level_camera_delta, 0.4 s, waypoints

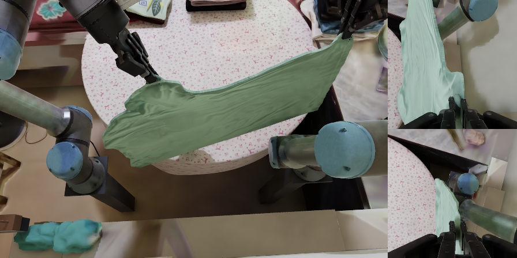R 348 485 465, 6 99 -16, 27 -17 -95, 9. L -93 486 342, 52 78 -35, 4 -43 -90, 9. Camera 1122, -1 91 41, 100 1 0

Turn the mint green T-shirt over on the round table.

R500483493501500500491 L500483494500501497491
